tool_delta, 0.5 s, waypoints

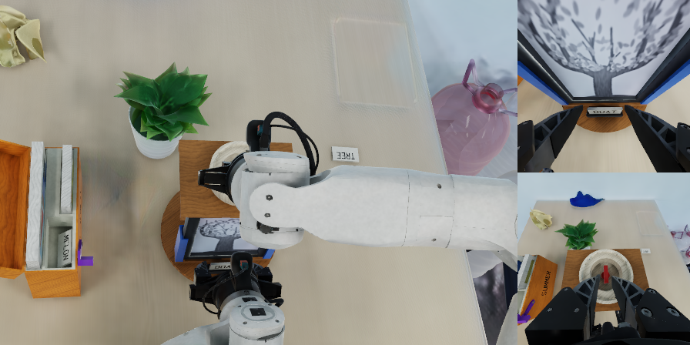R 145 888 466, -1 83 56, 100 -1 4, 19. L 154 1109 402, -6 70 71, 100 0 8, 69. Camera 1170, 17 87 47, 98 -19 0

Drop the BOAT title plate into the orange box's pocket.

R500500500500500500501 L499500509500500499501
